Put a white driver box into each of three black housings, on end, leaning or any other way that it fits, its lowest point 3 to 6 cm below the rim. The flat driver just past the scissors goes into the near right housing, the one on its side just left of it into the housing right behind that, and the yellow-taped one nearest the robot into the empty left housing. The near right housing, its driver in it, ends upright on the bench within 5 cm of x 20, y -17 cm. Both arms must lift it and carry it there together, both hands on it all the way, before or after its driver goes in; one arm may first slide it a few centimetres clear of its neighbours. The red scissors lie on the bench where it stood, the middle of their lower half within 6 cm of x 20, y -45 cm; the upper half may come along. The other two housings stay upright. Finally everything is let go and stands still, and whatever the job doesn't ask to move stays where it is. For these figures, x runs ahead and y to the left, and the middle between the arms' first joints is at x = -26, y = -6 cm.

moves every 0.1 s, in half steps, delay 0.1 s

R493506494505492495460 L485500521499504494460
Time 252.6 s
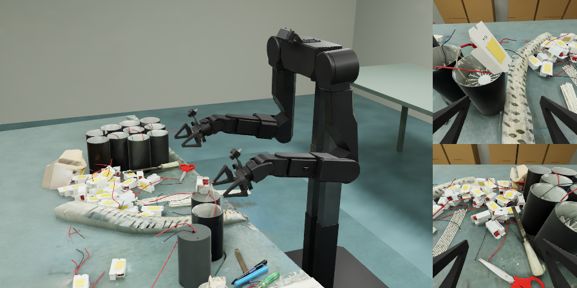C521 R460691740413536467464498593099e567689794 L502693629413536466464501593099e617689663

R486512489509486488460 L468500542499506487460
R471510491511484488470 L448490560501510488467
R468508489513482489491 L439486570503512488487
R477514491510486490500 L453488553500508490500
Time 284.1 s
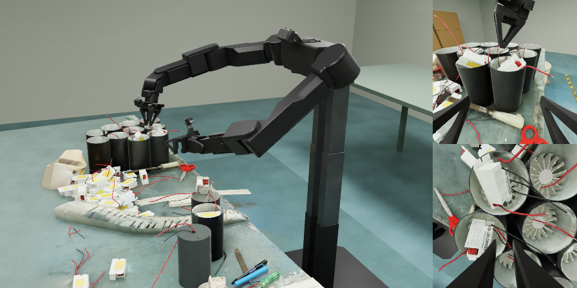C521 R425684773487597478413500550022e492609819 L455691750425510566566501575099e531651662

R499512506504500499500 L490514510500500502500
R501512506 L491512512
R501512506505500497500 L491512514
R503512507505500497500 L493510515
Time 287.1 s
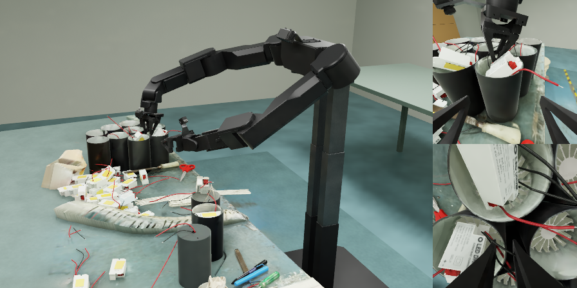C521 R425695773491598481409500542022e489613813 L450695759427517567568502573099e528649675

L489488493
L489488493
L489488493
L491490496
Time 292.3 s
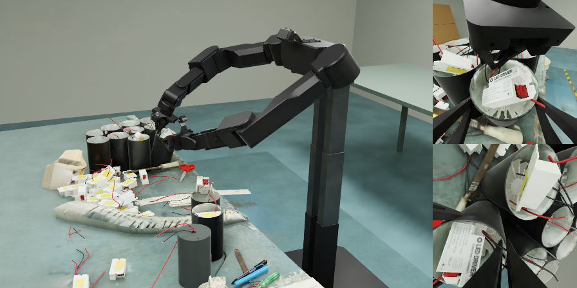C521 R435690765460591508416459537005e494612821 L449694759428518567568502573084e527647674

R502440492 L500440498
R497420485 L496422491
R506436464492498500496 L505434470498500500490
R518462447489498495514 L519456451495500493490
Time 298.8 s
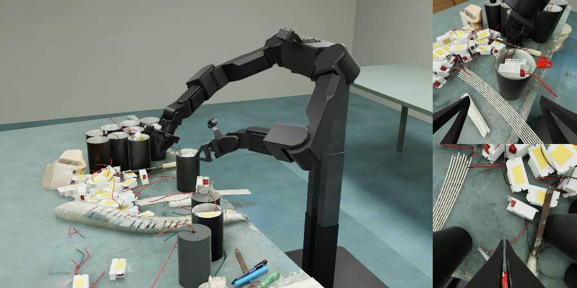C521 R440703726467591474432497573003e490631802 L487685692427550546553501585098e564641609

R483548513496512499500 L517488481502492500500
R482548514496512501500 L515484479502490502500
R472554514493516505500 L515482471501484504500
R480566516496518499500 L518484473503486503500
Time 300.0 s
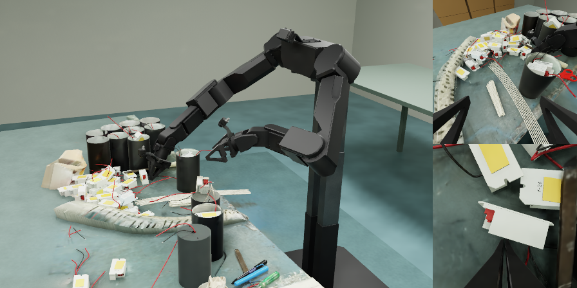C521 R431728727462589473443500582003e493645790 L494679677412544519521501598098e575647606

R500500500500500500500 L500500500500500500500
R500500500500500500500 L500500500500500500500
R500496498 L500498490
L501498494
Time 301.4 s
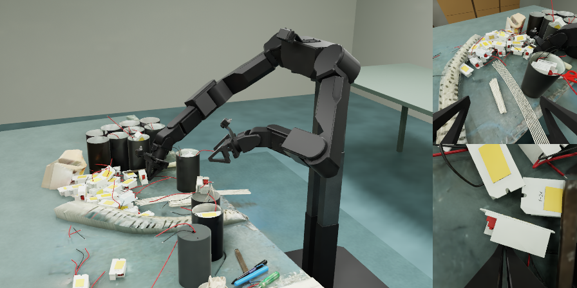C521 R429728725463589473442501582003e492645787 L496679676411544516518501598098e577648607

R481484492
R481484494
R495460503
R511438515
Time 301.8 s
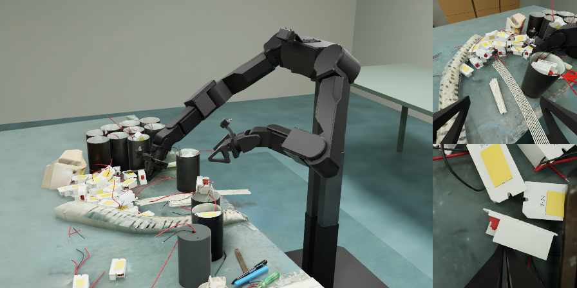C521 R429728724463589474443500582003e492644787 L496679676411544516518501598098e577648607

R528428521495482503531
R539440529497468503531
R541452538499464504518
R543460536500460502500
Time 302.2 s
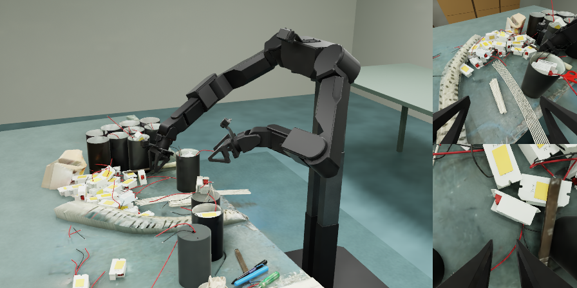C521 R436718730467589469433501574032e493639800 L495679676411544516518501598098e577648607

R541466538500462502500e516472567
R535466537501464504500e516472559
R540474532499466504500
R549484529500464502500
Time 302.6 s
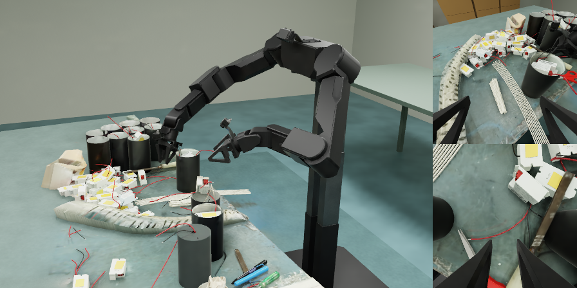C521 R446712738477589460413500549033e495633813 L495679676411544516518501598098e577648607

R554498522500466500500
R546504516502472502500
R541508509502476500500
R525504506500486500500
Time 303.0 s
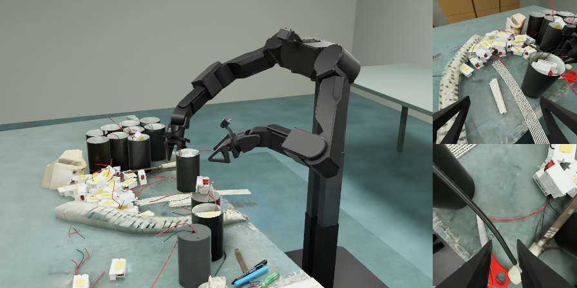C521 R455713741486589456405500531033e497631818 L495679676411544516518501598098e577648607

R517506506502490500500
R521508507502488500500
R523508507500488500500
R519506508502490500500
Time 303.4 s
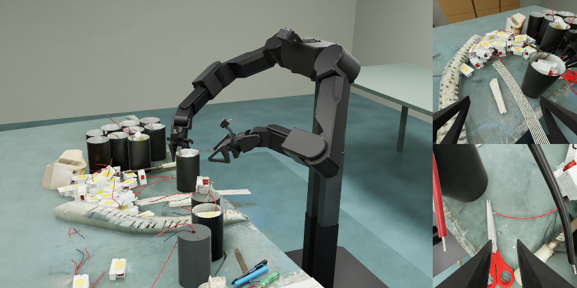C521 R459714741490589455402500522034e497630818 L495679675411544516518501598098e577648607

R517508508502492500500
R518508504500492500500
R519508506502492500500
R519508508502492500500
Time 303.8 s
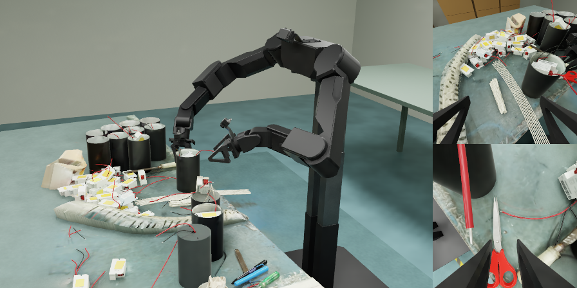C521 R462716741492589455401499516034e497630819 L496679675411544516518501598098e577648607

R515506505
R507504506
R505502505
R503502505
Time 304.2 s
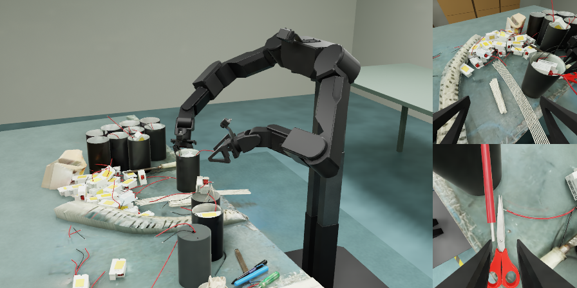C521 R463716741493589455401499513034e498630819 L496679675411544516518501598098e577648607

R503502505
R503502507
R503502505
R503502503
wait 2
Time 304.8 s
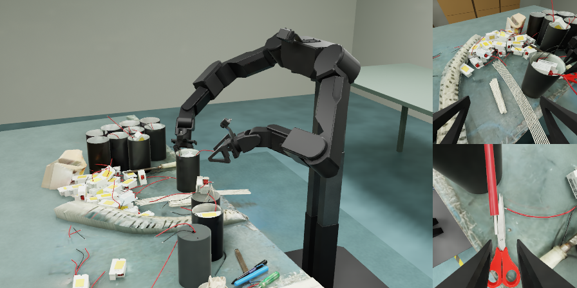C521 R464716742493589455401499513034e498630819 L496679675411544516518501598098e577648607

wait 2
R506516499500498500500
R511530496500496498500
R511540496
R499540494
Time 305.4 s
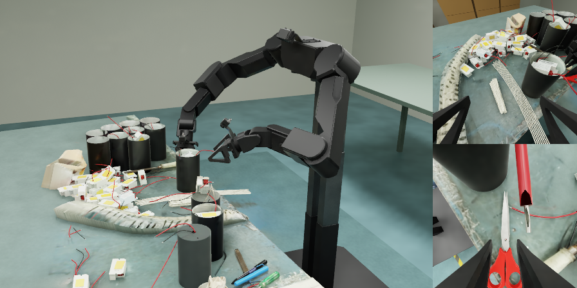C521 R466719742495589455401500511034e498631819 L496679675411544516518501598098e577648607

R495524493
R495520497
R495520497
R497524495
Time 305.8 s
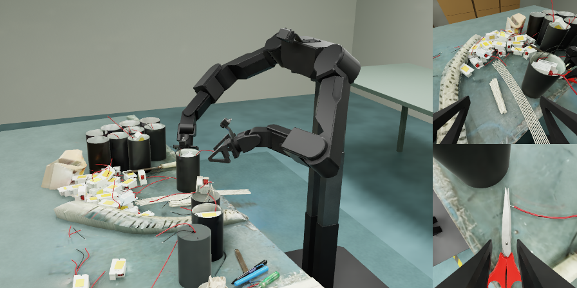C521 R465724742495589455401500511034e498634817 L496679675411544516518501598098e577648607

R499520494
R497518493
R495518495
R497520495
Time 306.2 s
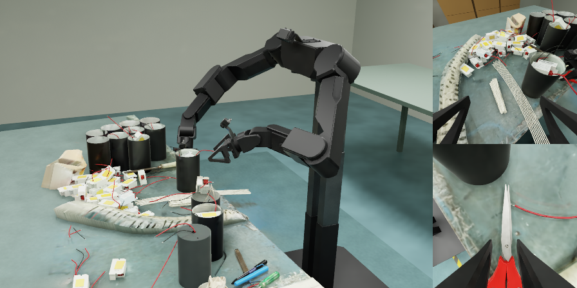C521 R466727742495589455401500511034e498635816 L496679675411544516518501598098e577648607

R497520495
R497514495
R497508495
R497508493
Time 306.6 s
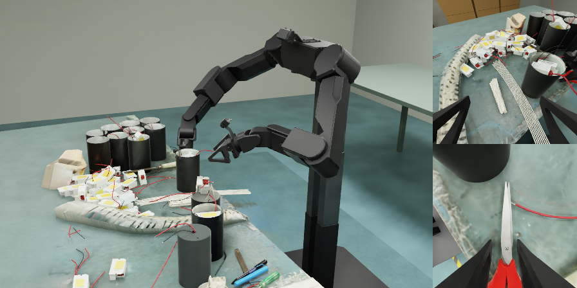C521 R466728742495589455401500511034e498636815 L496679675411544516518501598098e577648607

R497508495
R497508493
R497508495
R497508493
R497508495
R497508493
R497508495
R497508495
R497508495
R497508495
R497508495500500500467
R497508495500500500467
R497508497502502500482
R497508495502502500486
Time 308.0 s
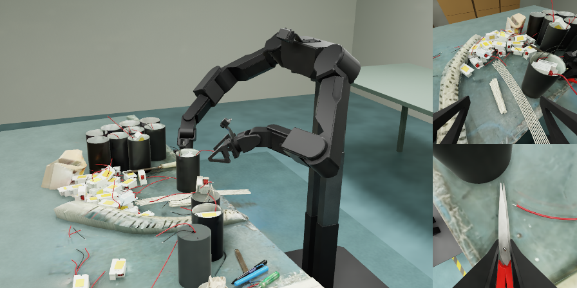C521 R466728742495589454401500510015e498636815 L496679675411544516518501598098e577648607

R497508495500502500486
R497508497500500500486
R496482501502508500490
R493456505502516500490
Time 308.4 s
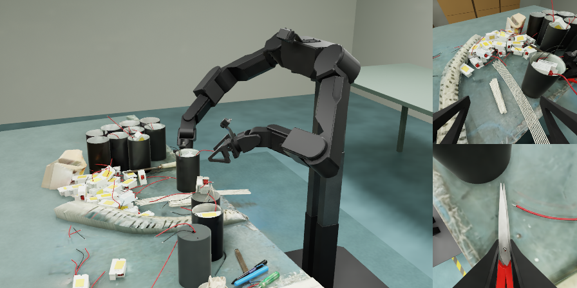C521 R466728742494589455401499511015e498635816 L496679675411544516518501598098e577648607

R494432509496520499490
R486420515496520501490
R490442508494524501490
R492462498494528501490
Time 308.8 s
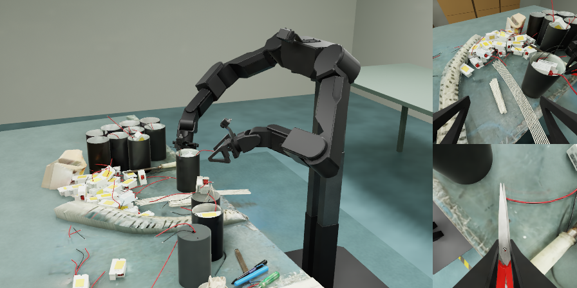C521 R463719746487590459404499527015e500632822 L496679675411544516518501598098e577648607

R500480500496530499490
R501484504496532499490
R498484510496534499490
R493482511494534501490e524516520
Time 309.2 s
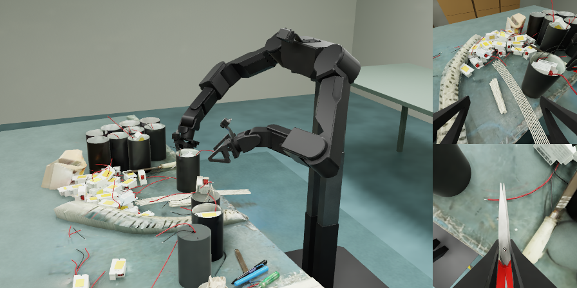C521 R461716749475590464415498553015e504633826 L496679675411544516518501598098e577648607

R495484511494534499490e523518517
R495488513496536499490
R491484512496534501490
R492484508494534501490
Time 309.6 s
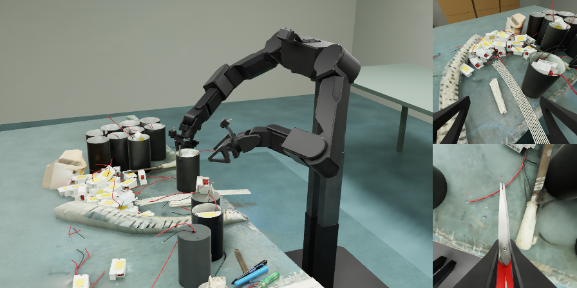C521 R459715754466589471433498574015e507636828 L496679675411544516518501598098e577648607

R494488509496534499490
R495490505496532499490
R494488499494532501490
R497490493492532498490
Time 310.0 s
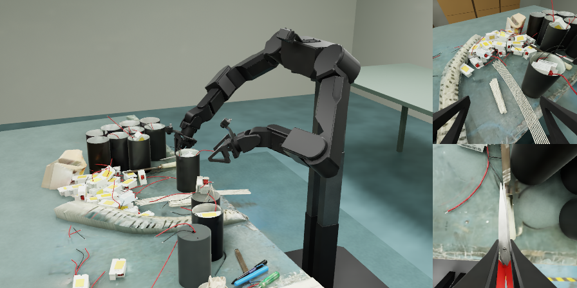C521 R456714760459589482453496588015e509638828 L496679675411544516518501598098e577648607

R497492493494532499490
R495492495494534501490
R498494491494530499490
R498494491494526499490
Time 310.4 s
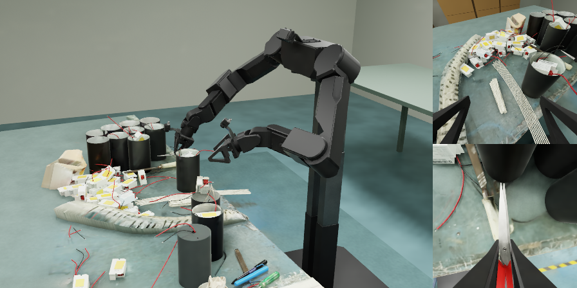C521 R455714763455589494480497598015e510643826 L496679675411544516518501598098e577648607

R490494498494520501490e508522490
R486496507494512499490e511516498
R473504527496508499490
R458506542
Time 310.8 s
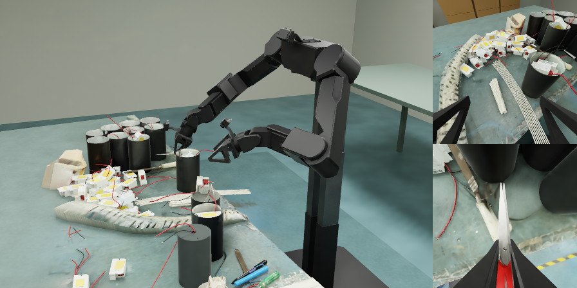C521 R454713764455589495488500599015e511646825 L496679675411544516518501598098e577648607

R461516547
R469524546502506500490
R480532533
R487534524
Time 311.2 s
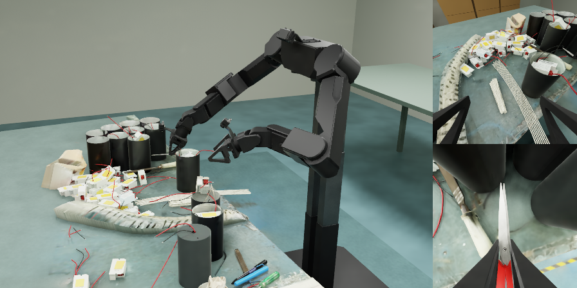C521 R448717770454589495489500599015e512645826 L496679675411544516518501598098e577648607

R491524512
R493520503
R495520495
R497522497
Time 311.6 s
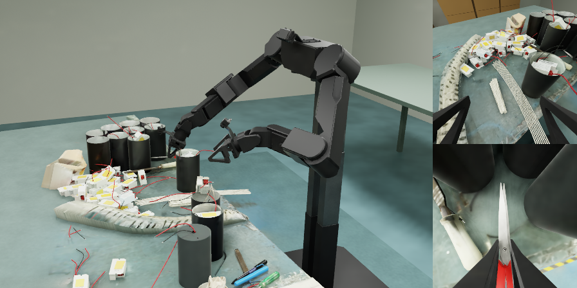C521 R446722773454589496489499599015e512647826 L496679675411544516518501598098e577648607

R496520499
R497516497
R497516497
R497518497
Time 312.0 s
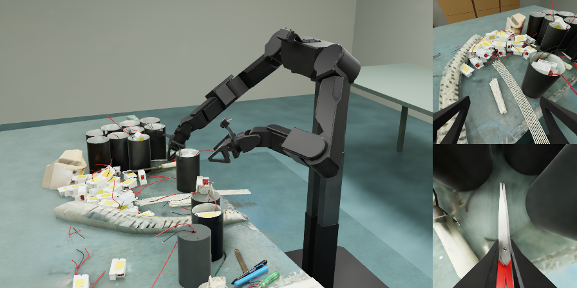C521 R446725773454589496489499599015e512648825 L496679675411544516518501598098e577648607

R497516497
R497508495
R499502496
R499500496
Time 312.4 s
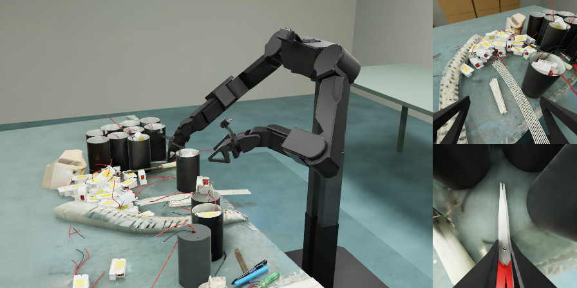C521 R445727773454589497490498599015e512649824 L496679675411544516518501598098e577648607

R499500496
R497500495
hold
hold
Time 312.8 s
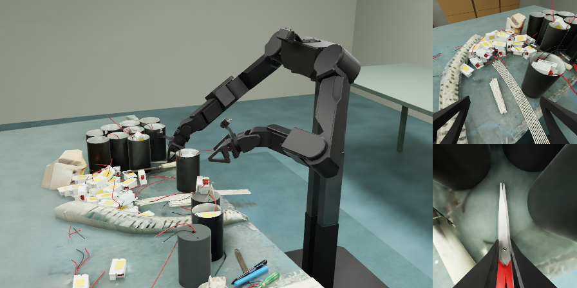C521 R445727773455589496490500600015e512649824 L495679675411544516518501598098e577648607

hold
hold
R498498500500500500514
R498498500500500500514
R498496500500500500513
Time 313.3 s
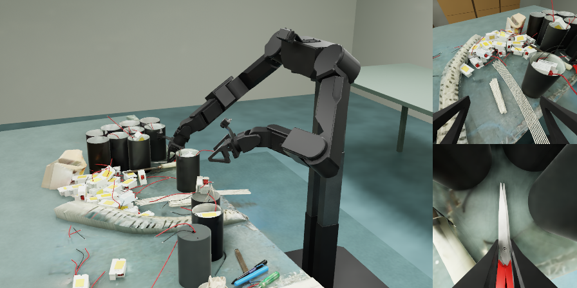C521 R445727773455589496491500600021e512649824 L495679675411544516518501598098e577648607

R498494500
R502466500
R506438501
R514408501498492508500
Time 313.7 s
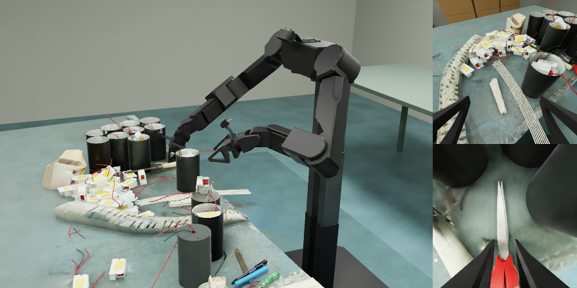C521 R448724774457590497492499600028e513647826 L495679675411544516518501598098e577648607

R514394509497490514500
R525398518495482521500
R536412524492476525500
R557432537495476521500
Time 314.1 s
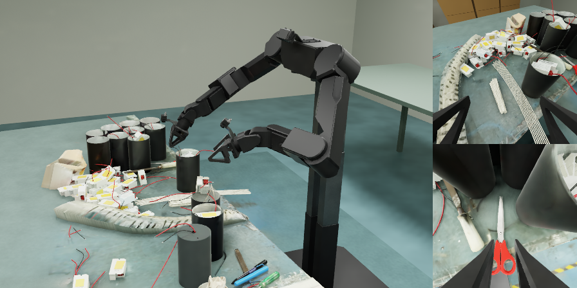C521 R449707776447584491485501599028e516638835 L495679675411544516518501598098e577648607

R557432539497478522500e561434573
R552424532495476523500e557424566
R550426532495476523500
R536456524499486512500
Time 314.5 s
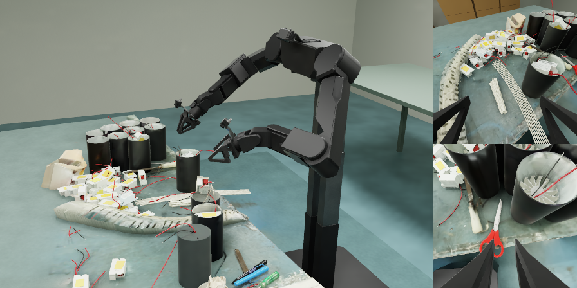C521 R459692785434571476468501595028e527625849 L495679675411544516518501598098e577648607

R519482508504494501500
R509498488
R507496487
R507496489
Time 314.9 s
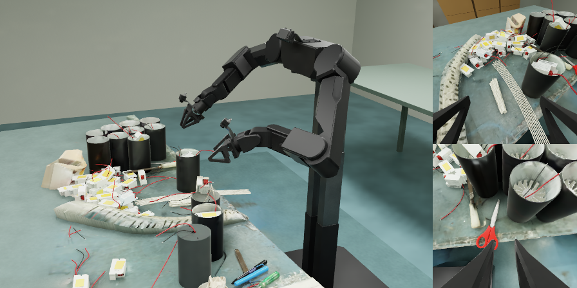C521 R460690788433571477466499594028e530619852 L495679675411544516518501598098e577648607

R505496489
R504496491
R501498494
R501498496
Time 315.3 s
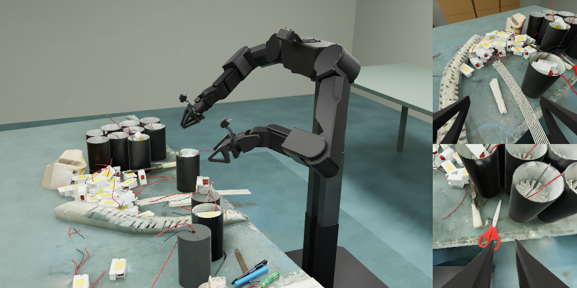C521 R461690786434571476466500594028e530619852 L495679675411544516518501598098e577648607

hold
hold
hold
hold
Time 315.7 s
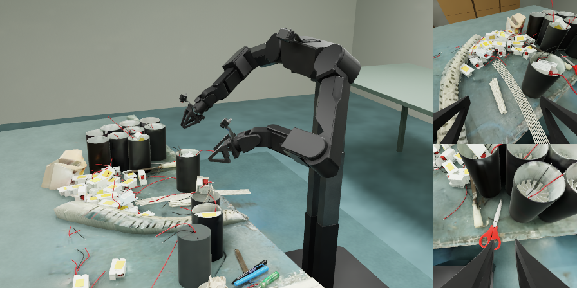C521 R461690786434571476465500594028e530619852 L495679675411544516518501598098e577648607

hold
hold
hold
hold
